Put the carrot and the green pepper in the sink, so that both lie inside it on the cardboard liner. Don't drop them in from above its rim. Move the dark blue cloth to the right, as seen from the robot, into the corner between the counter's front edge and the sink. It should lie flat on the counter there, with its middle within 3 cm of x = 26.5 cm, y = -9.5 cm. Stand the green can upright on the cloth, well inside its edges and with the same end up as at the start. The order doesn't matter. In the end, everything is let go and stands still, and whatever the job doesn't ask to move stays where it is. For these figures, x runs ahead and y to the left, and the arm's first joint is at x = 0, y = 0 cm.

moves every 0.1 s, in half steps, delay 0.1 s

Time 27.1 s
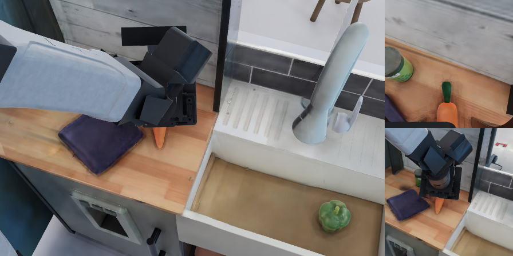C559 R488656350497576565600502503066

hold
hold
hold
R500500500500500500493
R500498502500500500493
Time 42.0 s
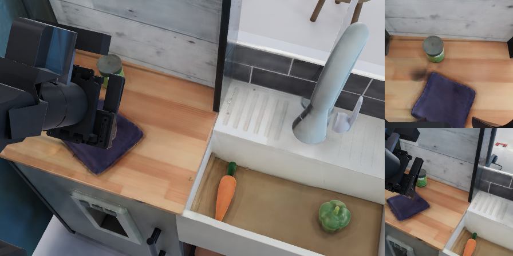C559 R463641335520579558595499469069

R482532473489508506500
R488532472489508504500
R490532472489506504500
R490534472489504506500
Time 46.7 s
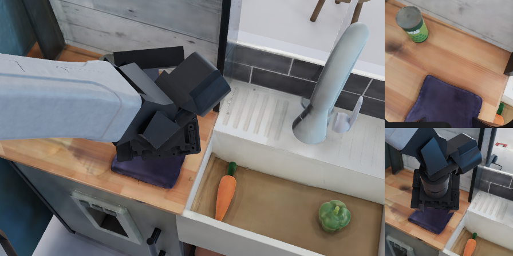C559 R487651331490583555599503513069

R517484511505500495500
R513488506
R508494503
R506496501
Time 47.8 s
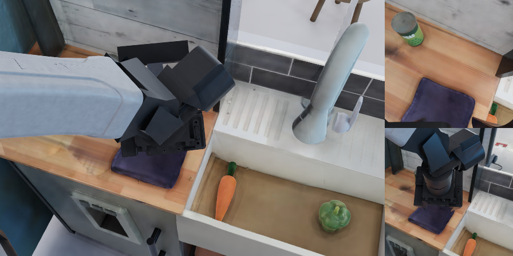C559 R490648333493582557599501511069

R434460549510530501500
R428484532505532509500
R427504525502538512500
R429512530502542512500
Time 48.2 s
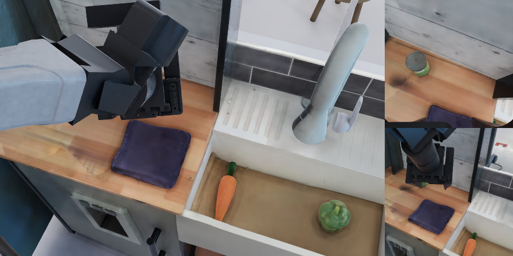C559 R483638344502575566600495503069

R436516521500540512500
R443520518500540510500
R451522515501540508500
R455522514501536506500
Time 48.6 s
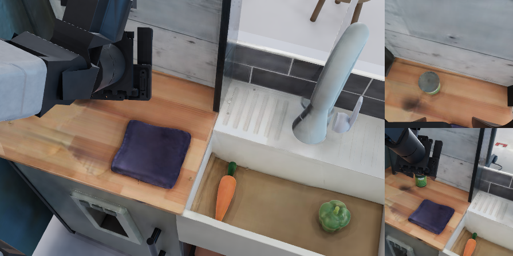C559 R473637352510571570599497488069

R463522507499532506500
R478522497497526506500
R481524493497522504500
R481524495497518504500
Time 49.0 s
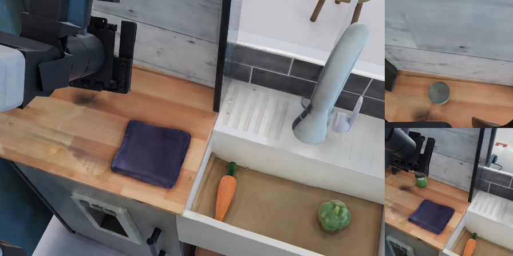C559 R468636357518569570597499477069

R476526496497514504500
R479528495495514503500
R479530493495514503500
R479532493493512503500
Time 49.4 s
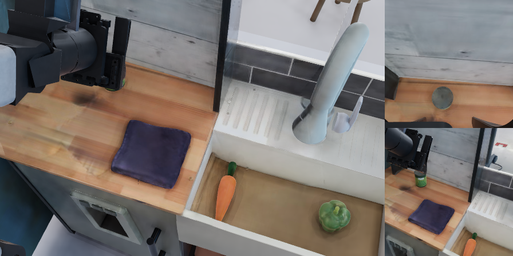C559 R466635359522567571596499471069

R479532493493512503500
R483534489493510503500
R490530488493508503500
R492530487494506501500
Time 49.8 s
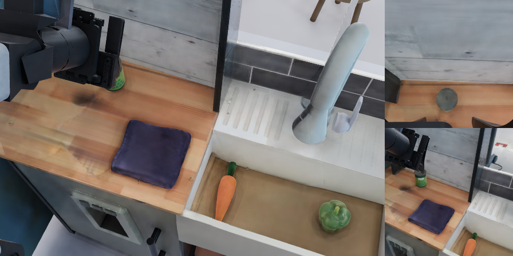C559 R464635360524566571595500468069

R492530485492504501500
R490532484491502503500
R490532484491500503500
R490528486493500503500
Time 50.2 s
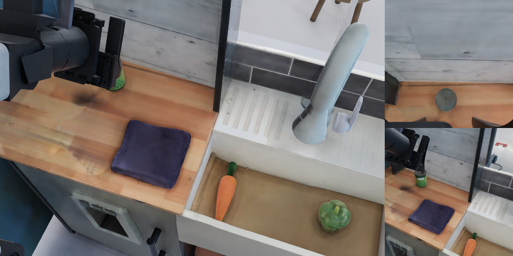C559 R464636360525567570594500466069

R493518491
R496506497
hold
hold
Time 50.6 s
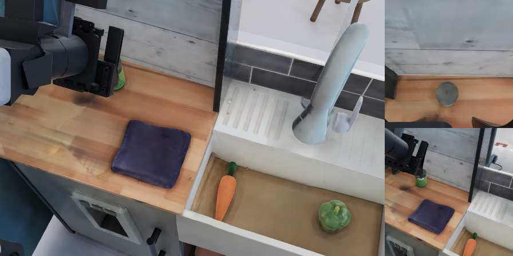C559 R463639358525569568594500466069

R502518514
R505538531
R507552533
R508546529
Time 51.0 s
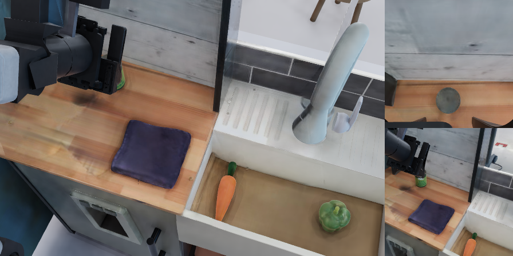C559 R464643362525568569594500466069

R508530529
R508514527
R510504530
R511496534
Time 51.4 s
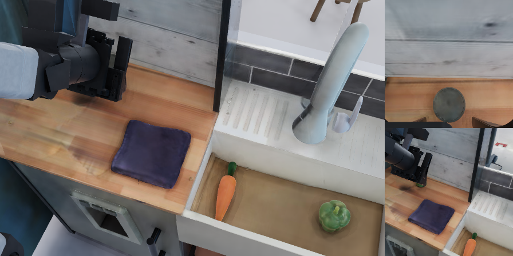C559 R464651364524571566594500466069

R511492536
R511490536507500497500
R513488536507500497500
R513488536506500499500
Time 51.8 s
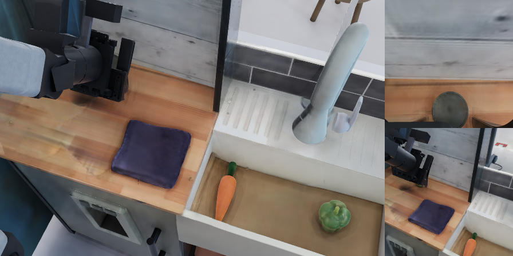C559 R465654366524571566594499466069

R513488536506500499500
R511484532507500497500
R510480528507500497500
R511478524507500497500
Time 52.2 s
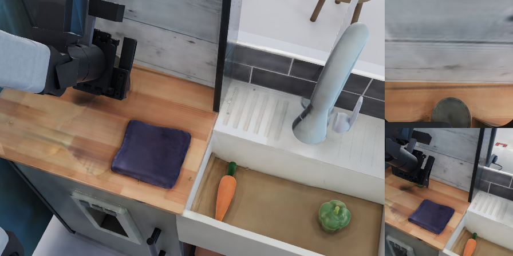C559 R465655368524571566594499466069

R511478524508500499500
R509478524508500499500
R509478524506500499500
R505482519
R502490510
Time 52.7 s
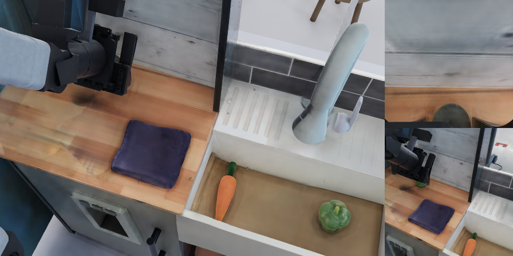C559 R466653370525569568594500466069

hold
R498504498
R498504498
hold
hold
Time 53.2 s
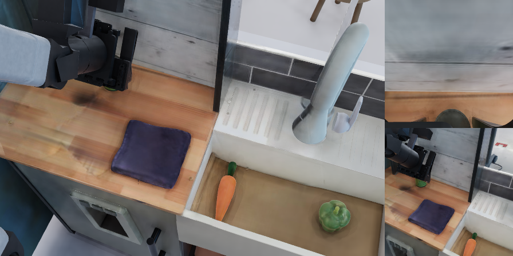C559 R466652371525569568594500466069

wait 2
R500500500500498500492
R502500500500500500492
R500500500500500500483
R500500500500500500483
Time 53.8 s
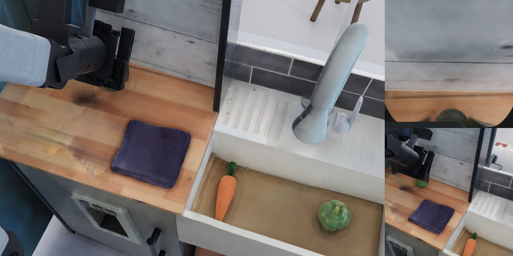C559 R466653371525569568594500466056

R500498500500500500483
R500498500500500500483
R500498500500500500492
R500500500500500500483
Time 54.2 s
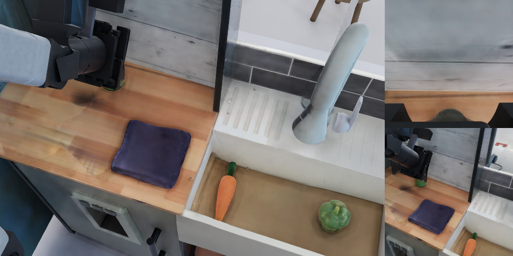C559 R466653371525569568594500466038

R500498500500500500492
R500498500500500500492
R501478494502500498492
R500456486
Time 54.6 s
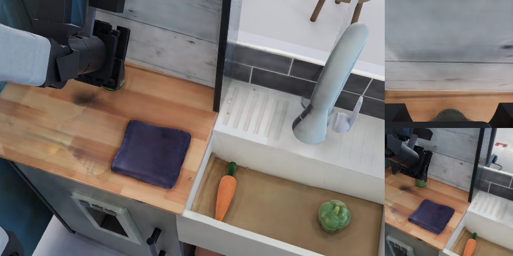C559 R466653371525569568594500466038

R511450469502502498490
R521446469509504497490
R528458464509506497490
R523480455502506500490
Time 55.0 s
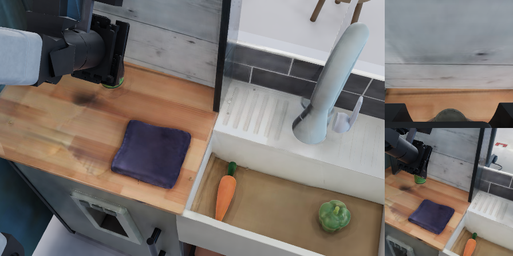C559 R467646368526568568594499465038

R510502461
R509506465
R507506467498502500490
R509504465
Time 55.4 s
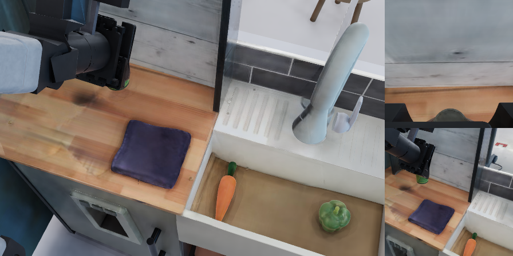C559 R470644364528568568593500463038

R509502467
R511504465500502500490
R509504465
R507504467498502502490
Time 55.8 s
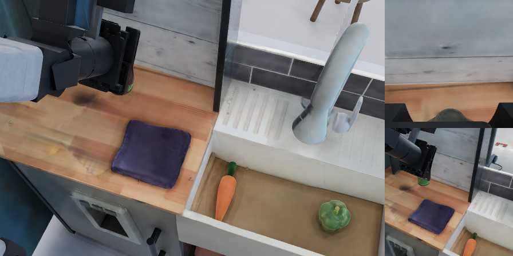C559 R472643361529568567592499461038

R504504474
R501504480
R498504484
R498504484
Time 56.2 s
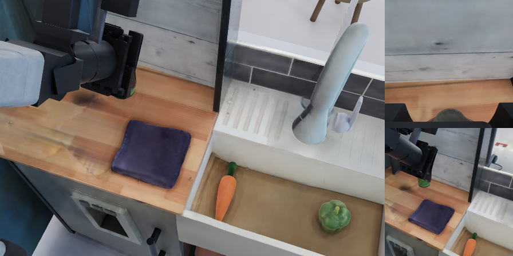C559 R473643360529569567592499461038

R498504484
R498504484
R500504486
R501504492
R501504496
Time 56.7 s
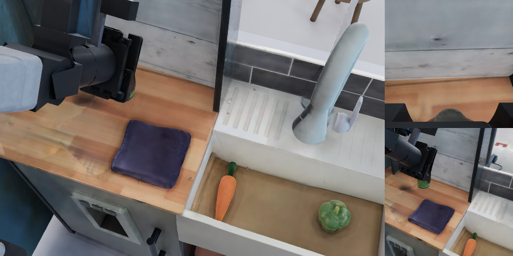C559 R472644358529569566592500461038

hold
hold
hold
hold
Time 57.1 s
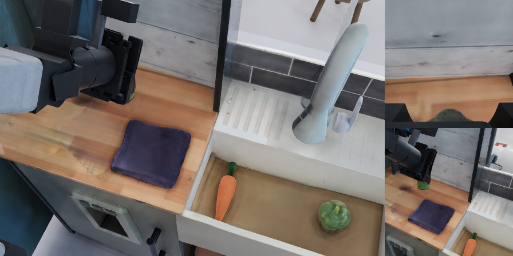C559 R472644357528569566592500461038

R514498474502504500490
R528498448502508500490
R526498451502508498490
R526498451500506498490
R525502441498504500490
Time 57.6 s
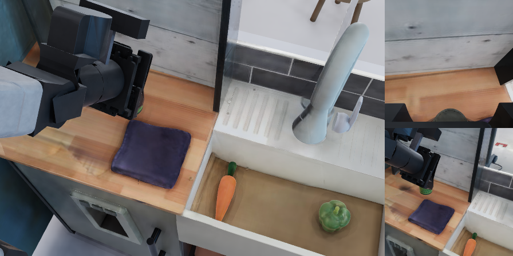C559 R477643350532568566590500456038

R533502430498506500490
R524500449
R518508462500500500490
R513516466
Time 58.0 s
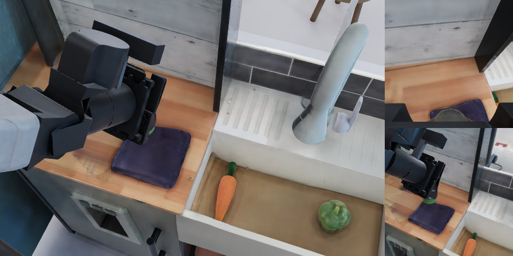C559 R482643340536568564587499451038

R511520465498500502490
R510514473
R509508483502500500490
R505504491
